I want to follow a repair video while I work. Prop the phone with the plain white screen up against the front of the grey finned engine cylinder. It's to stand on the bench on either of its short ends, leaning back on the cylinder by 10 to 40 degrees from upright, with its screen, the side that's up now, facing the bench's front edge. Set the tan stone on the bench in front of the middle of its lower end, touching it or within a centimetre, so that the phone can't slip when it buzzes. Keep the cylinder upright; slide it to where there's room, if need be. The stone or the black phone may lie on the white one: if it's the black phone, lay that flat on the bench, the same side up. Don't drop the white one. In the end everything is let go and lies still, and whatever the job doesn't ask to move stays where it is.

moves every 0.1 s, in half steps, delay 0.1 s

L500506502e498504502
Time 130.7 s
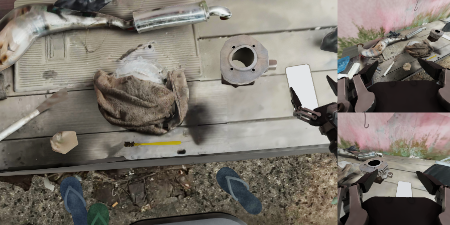C577 R592739328470523592595499531101e604718168 L399707278526559577595499469100e416679138

L505526510500504498500e493516512
L510554521502510498500e486530523
L520580532500516496500e479542535
L533602537498520496500e474550546
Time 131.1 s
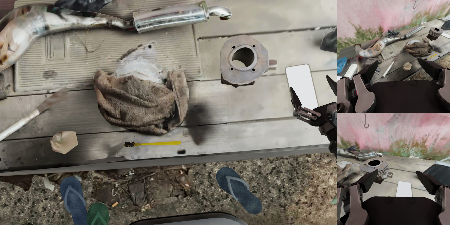C577 R592739328470523592595499531101e604718168 L400714281529558576594499465100e415683141

L547616542498526498500e472554554
L561626539496530500500e471554560
L570630533494534502500e471550564
L576626524494536504500e471542562
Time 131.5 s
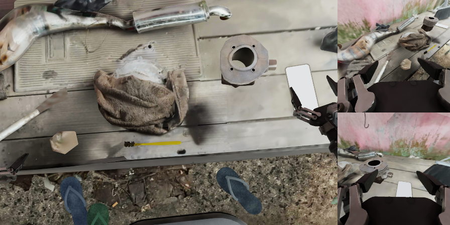C577 R592739328470523592595499531101e604718168 L409738288542560568585499448100e409693151

L573616516494534506500e473534558
L564598505493530508500e478526550
L548574500494526506500e483518541
L530544500496516504500e488512527
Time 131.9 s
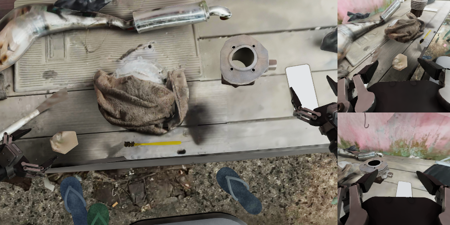C577 R592739328470523592595499531101e604718168 L422760290553565554571500430100e405699161

L510518503498506502500e495506514
L502504500
hold
hold
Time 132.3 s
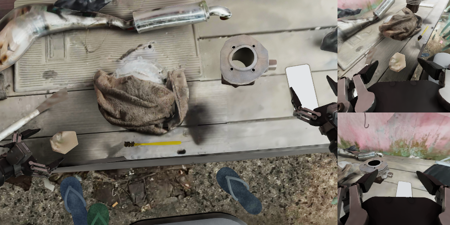C577 R592739328470523592595499531101e604718168 L425763290555567550568500426100e404701165

hold
L502508502
L506516504500502500500
L512534507500506500500
L513548509500508500500
L513550509
